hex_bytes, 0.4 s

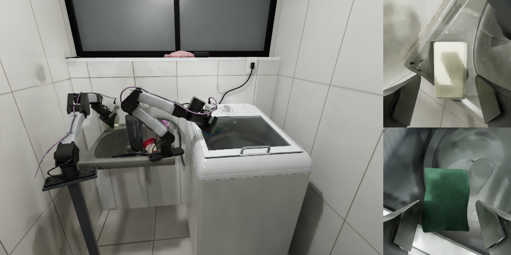R 113 415 1004, 74 43 52, 53 11 -84, 86. L -612 495 1282, 38 79 48, 70 10 -71, 87. Camera 535, 0 38 93, 100 0 0

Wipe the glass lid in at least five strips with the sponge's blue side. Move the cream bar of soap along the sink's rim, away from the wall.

7FD7FD8008008008007638017FD7F17EB7FA7F776C
